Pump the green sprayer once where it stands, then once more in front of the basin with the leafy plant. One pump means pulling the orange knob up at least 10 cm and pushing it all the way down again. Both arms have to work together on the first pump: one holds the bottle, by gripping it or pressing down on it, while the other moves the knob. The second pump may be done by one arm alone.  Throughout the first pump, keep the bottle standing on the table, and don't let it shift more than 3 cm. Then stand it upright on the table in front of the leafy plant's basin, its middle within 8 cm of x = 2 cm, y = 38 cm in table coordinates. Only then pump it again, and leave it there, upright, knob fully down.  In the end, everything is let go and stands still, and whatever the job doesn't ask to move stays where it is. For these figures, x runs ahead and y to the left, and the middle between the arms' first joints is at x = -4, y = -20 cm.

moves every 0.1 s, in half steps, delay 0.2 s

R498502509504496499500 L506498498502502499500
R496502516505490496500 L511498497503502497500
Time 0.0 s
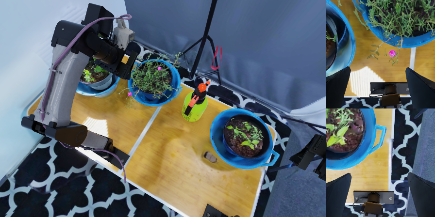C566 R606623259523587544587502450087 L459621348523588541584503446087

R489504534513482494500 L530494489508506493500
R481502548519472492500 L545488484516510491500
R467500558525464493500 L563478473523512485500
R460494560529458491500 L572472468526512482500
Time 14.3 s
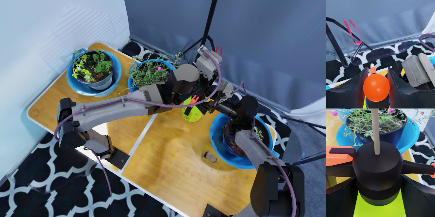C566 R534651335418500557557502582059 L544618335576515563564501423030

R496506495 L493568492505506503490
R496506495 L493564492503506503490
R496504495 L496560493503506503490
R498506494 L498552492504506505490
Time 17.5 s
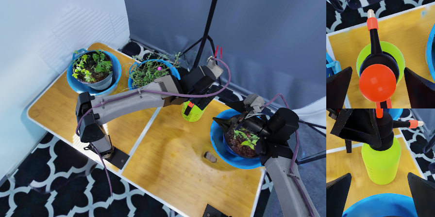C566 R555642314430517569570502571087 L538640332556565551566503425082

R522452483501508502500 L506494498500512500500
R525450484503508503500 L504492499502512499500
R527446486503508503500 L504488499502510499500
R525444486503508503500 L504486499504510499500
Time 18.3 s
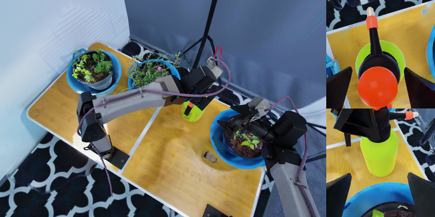C566 R559642310433521571573503568087 L538642332555566550566503425082

R513444496507504504500 L504484499504510499500
R513444496507504504500 L504484499504510499500
R513444496506504505500 L504484499503510497500
R513444496506504507500 L506482498503512497500
R513442496508504506500 L506482498503512497500
R513442496508504506500 L506482498503512497500
R513442496508504506500 L506482498505510496500
R513444494506504507500 L504482501505510496500
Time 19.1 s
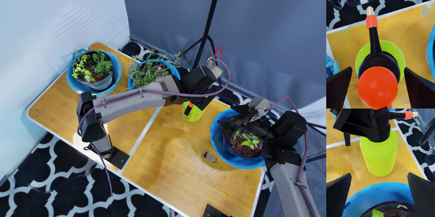C566 R559642310433521571573503568087 L538642332555567550566502425082

R513444494506504507500 L504482501506510498500
R513444494506504507500 L506482498503512497500
R513446494506504507500 L506482498503512497500
R513446494506504507500 L506482498503512497500
R509450495506502505500 L506482498505510496500
R506456498504500505500 L504482501505510496500
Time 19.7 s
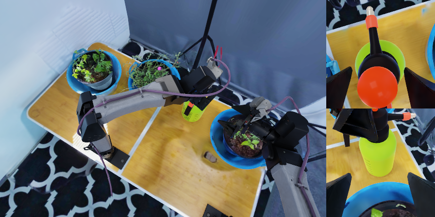C566 R560641310434521572574502567087 L538642332555567550566502425082

R506458498504500505500 L504482501506510498500
R505462496504500505500 L504482501506510498500
R505466496502500506500 L504482501506510498500
R505466496502500506500 L504482501505508496500
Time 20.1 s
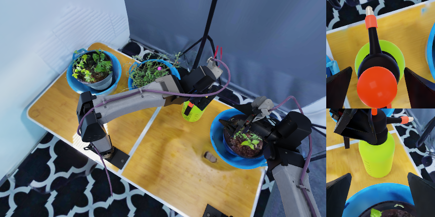C566 R560639310434520573574501567087 L538642332555567550565502424082

R505466496502500506500 L504482501505508496500
R505466496504500505500 L504482501505508496500
R505466496504500505500 L504482501505508496500
R501470496 L504484501505508496500
R499472496 L504484501505508496500
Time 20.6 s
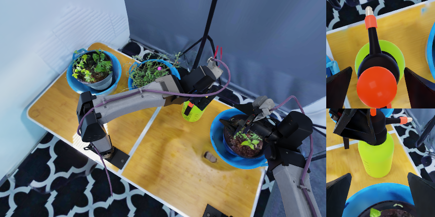C566 R561638310435520573575501566087 L538642332556567549565502424082

R499472496 L502486499504508499500
R499472496 L500486500504506499500
R499472496 L500486500504506499500
R499472496 L503486503504506499460
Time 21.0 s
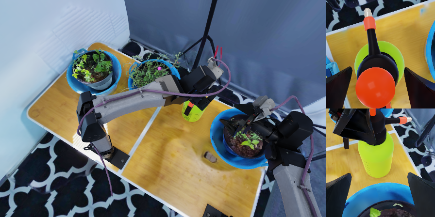C566 R561638310435520573575501566087 L539642332556566549564502423082

R501476496 L504486505504506499460
R501484496 L504484505503506497460
R499494498 L504486505503504497460
L504486505503504497460
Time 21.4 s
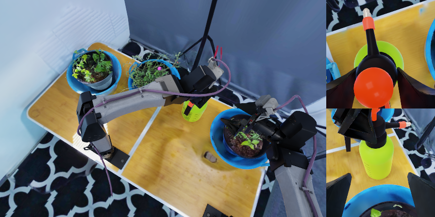C566 R561635310434518573575501567087 L539642332557566549563502423058

L502486506503504497460
L503472503
L503460503505504496490
L502420501507504494490
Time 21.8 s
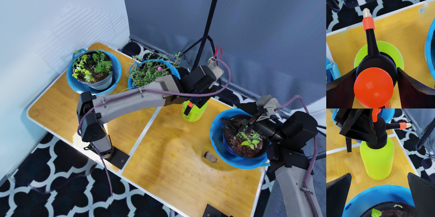C566 R561635310434518573574502567087 L539642332557567548563502423058

L503382497508504491490
L499338490512502484490
L509346495517502474490
L508318491521500466490
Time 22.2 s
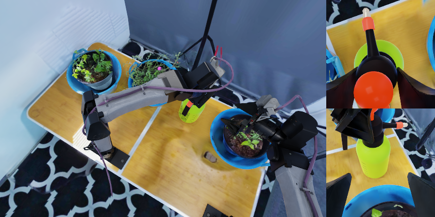C566 R560635310434518573574502567087 L537640331551574545563505422058

L503350491519500471490
L478344469519500473490
L457342454517496474490
L457362461516496476490
